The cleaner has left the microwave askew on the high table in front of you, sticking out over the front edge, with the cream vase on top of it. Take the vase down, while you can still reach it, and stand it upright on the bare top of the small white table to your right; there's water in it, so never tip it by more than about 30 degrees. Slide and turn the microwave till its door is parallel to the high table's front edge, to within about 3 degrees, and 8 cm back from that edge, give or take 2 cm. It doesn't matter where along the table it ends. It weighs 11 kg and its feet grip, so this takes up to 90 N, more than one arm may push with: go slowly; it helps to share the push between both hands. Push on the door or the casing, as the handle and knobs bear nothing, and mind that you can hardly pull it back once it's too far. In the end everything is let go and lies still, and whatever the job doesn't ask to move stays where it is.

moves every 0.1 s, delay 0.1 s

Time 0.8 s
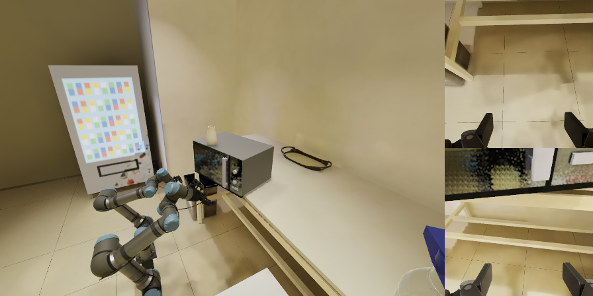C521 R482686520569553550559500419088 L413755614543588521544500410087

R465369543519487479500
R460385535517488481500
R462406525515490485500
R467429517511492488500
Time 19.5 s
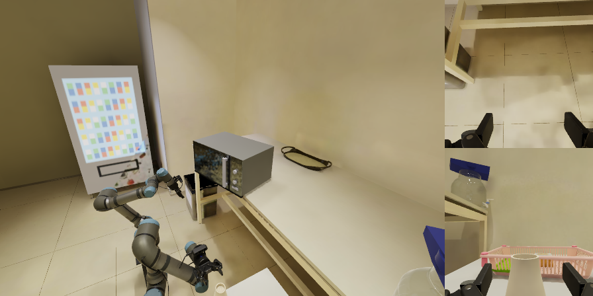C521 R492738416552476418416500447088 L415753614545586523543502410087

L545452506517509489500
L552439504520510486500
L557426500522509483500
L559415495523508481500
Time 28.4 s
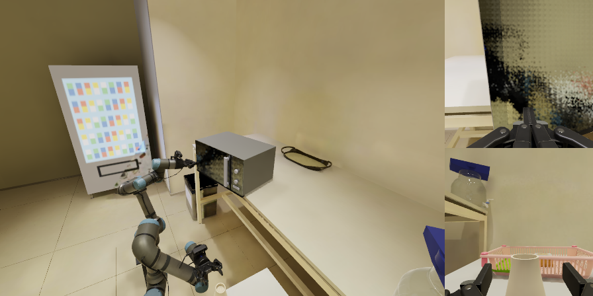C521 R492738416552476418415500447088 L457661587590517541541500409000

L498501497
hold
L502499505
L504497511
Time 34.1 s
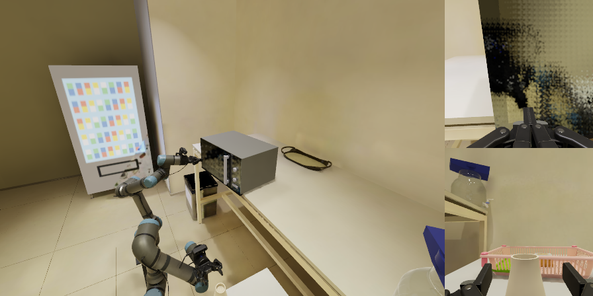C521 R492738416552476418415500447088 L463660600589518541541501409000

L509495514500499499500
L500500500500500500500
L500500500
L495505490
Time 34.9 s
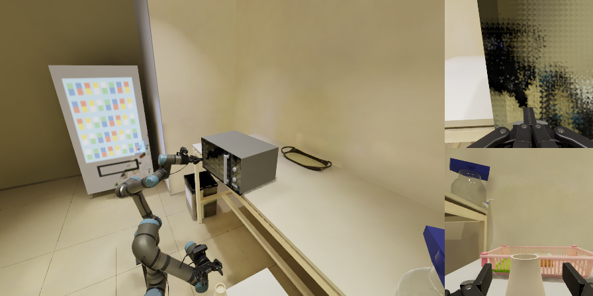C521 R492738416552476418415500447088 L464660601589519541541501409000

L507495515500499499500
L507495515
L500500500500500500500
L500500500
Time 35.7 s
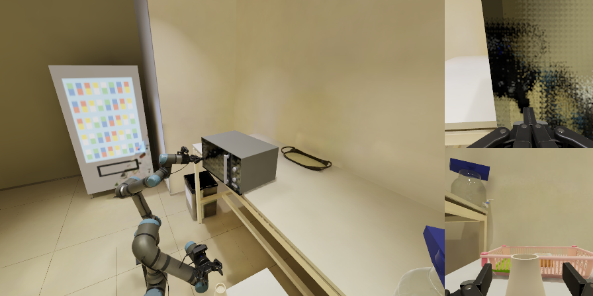C521 R492738416552476418415500447088 L465659603589519541541501409000

L512495511
L500500500
L500500500
hold
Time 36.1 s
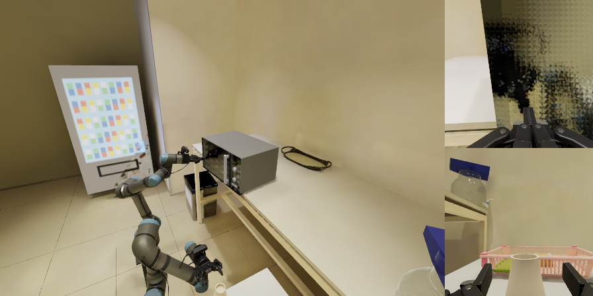C521 R492738416552476418415500447088 L465659603589519541541501409000

L497501497
L503498505
L507497509
L510495513
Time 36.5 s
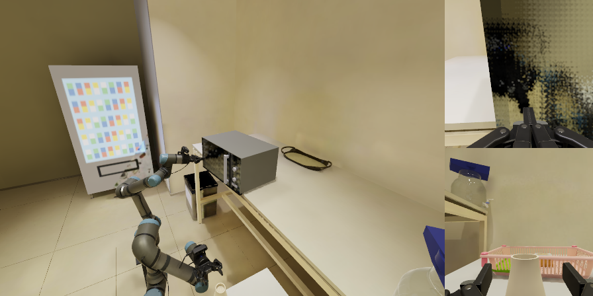C521 R492738416552476418415500447088 L466659604589519541541501409000

L510495513
L500500500
L500500500
L492504489
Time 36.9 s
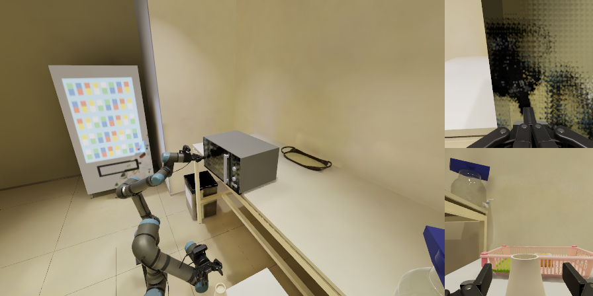C521 R492738416552476418415500447088 L467659606589519541541501409000

L496501494
L497501497
R500500500500500500460 L503499505
R500500500500500500460 L506497510
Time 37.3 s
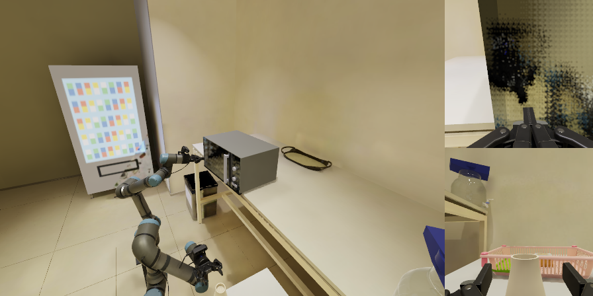C521 R492738416552476418415500447087 L466659604589519541541501409000

R500500500500500500460 L508495515
R500500500500500500460 L507495515500499499500
R500500500500500500460 L508495515
R500500500500500500460 L500500500500500500500
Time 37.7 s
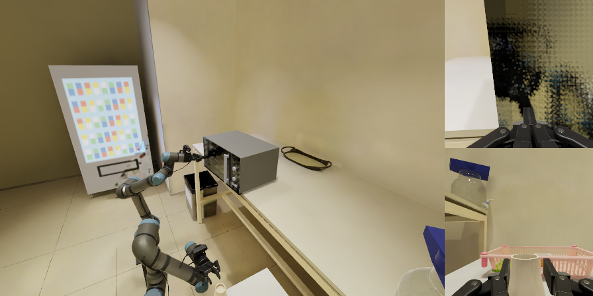C521 R492738416552476418415500447038 L468659607590519540541501409000

R500500500500500500469 L500500500
R500500500500500500483
R500500500500500500494 L498501497
L500500500
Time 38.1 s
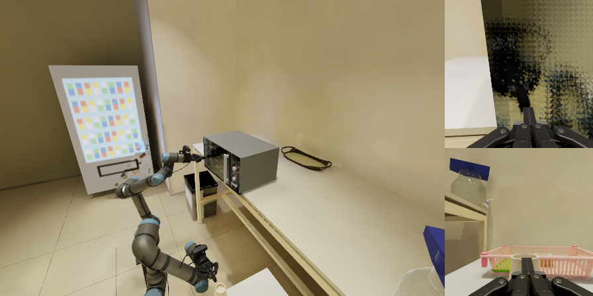C521 R492738416552476418415500447000 L467659607590519540541501409000

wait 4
L504498504
L508497508
L511495512
L500500500
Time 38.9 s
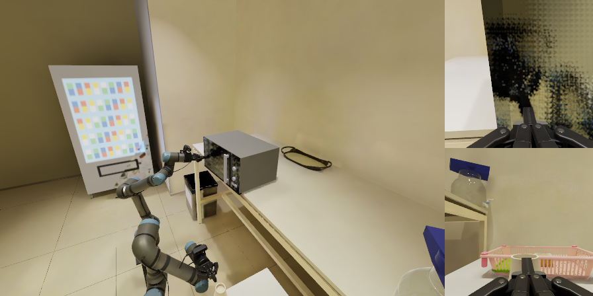C521 R492738416552476418415500447000 L468659607590519540541501409000

L500500500
hold
L498501498
hold
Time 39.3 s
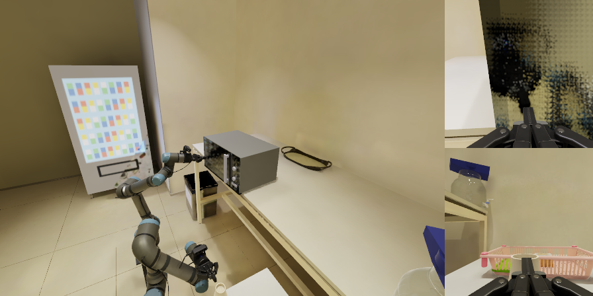C521 R492738416552476418415500447000 L468659607589519540541501409000

L503498505
L506496509
L509495513
L500500500
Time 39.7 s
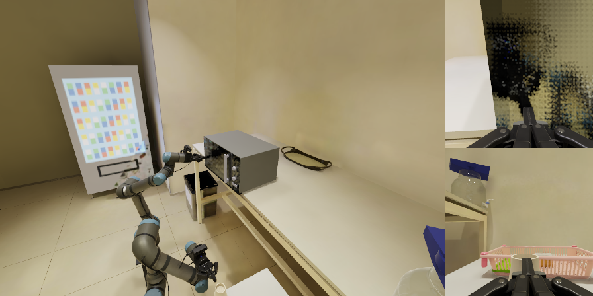C521 R492738416552476418415500447000 L469659608590519540541501409000

L500500500
L493506487
L494505490
L499498503
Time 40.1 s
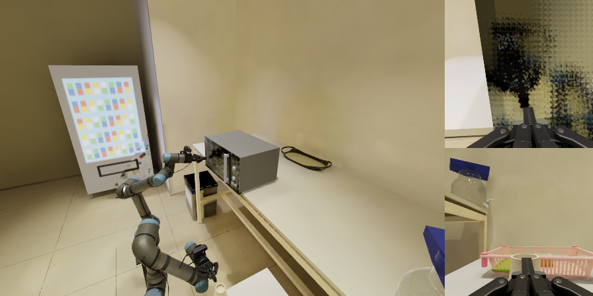C521 R492738416552476418415500447000 L469660607589519540541501409000

L505497511
L507495515
L507495515500499499500
L506495515
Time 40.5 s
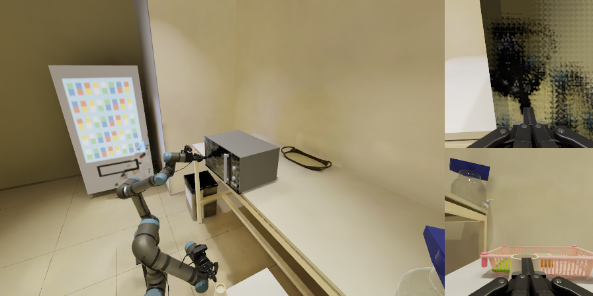C521 R492738416552476418416500447000 L470659610589519540541501409000

L500500500500500500500
L500500500
L501499502
L498500498
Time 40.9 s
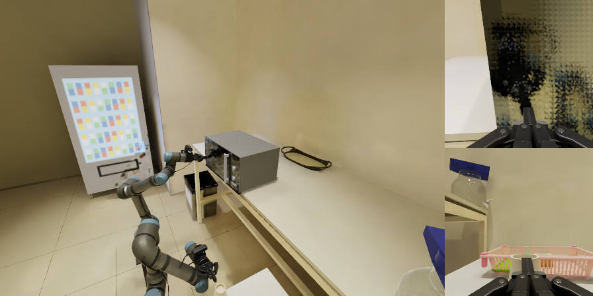C521 R492738416552476418416500447000 L470660610589519540541501409000

hold
L503498505
L506497510
L509495514500499499500
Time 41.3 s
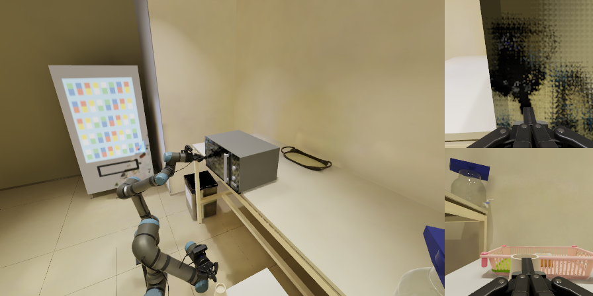C521 R492738416552476418416500447000 L471660611590519540541501409000

L500500500500500500500
L500500500
hold
L498501497
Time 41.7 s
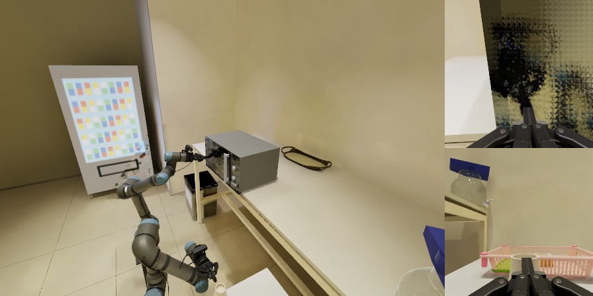C521 R492738416552476418416500447000 L471660610590519540541501409000

L502498505
L505496510
L507495515500499499500
L500500500500500500500
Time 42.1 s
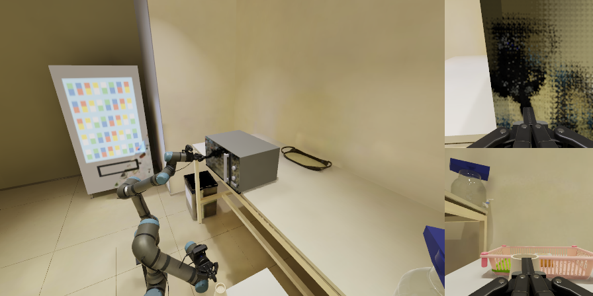C521 R492738416552476418416500447000 L471660611590519540540501409000

L500500500
L501499502
hold
L502498505
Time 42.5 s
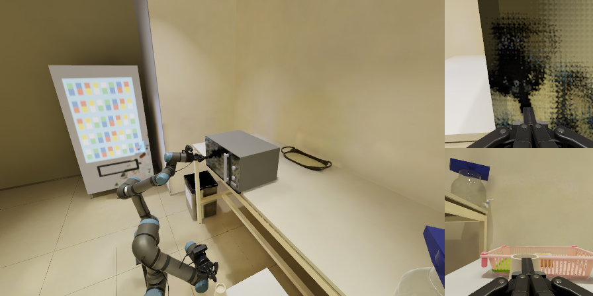C521 R492738416552476418416500447000 L471660611590520540540501409000

L505497510500499499500
L508495515
L500500500500500500500
L500500500
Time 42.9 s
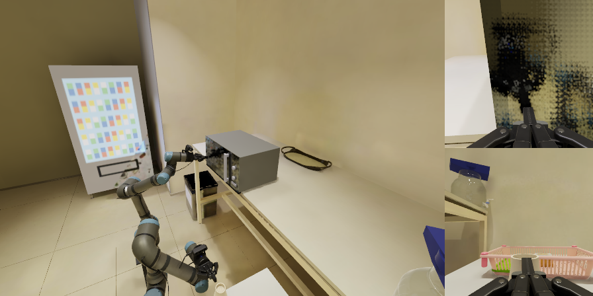C521 R492738416552476418416500447000 L472660613590519540541501409000

L494504489
L495503491
L497501496
L498501497
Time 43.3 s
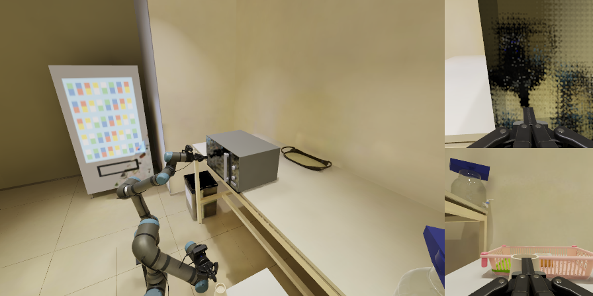C521 R492738416552476418416500447000 L471660611590519540540501408000

hold
R503498501
R510492505499497500500
R522482512498493500500
R534472520497489501500
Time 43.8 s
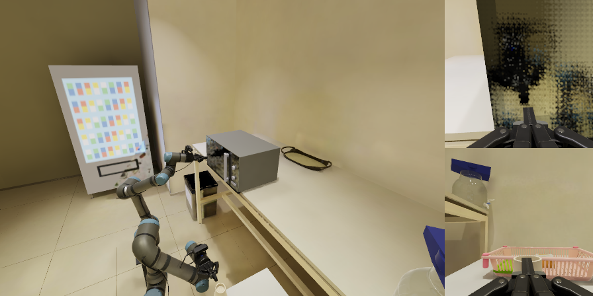C521 R495737417553475419417500445000 L471661611590520540540501408000

R543462527496486501500
R549455534495483501500
R554449541495480501500
R556445548496477502500
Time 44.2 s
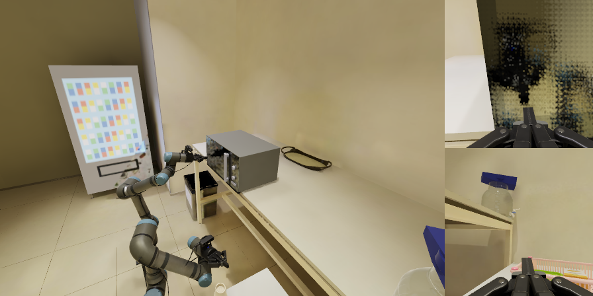C521 R510723427568472432428495431000 L471661611590520540540501408000

R555442555496475503500
R550439561497473503500
R545438566497472504500
R536439570499471505500
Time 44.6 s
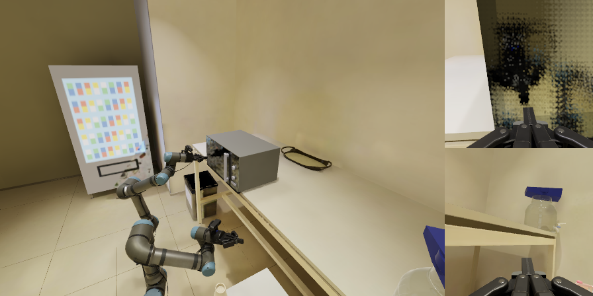C521 R530702447586473458453489412000 L471661611590520540540501408000

R526440573499470506500
R515442574500470506500
R504444573501470507500
R493448571502471508500
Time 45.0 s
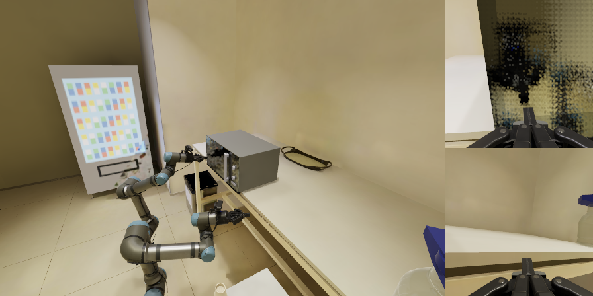C521 R539681473598480493490486402000 L471661611590520540540501408000

R481451567503472509500
R473456562503474509500
R466459557503476509500
R462464550503478508500
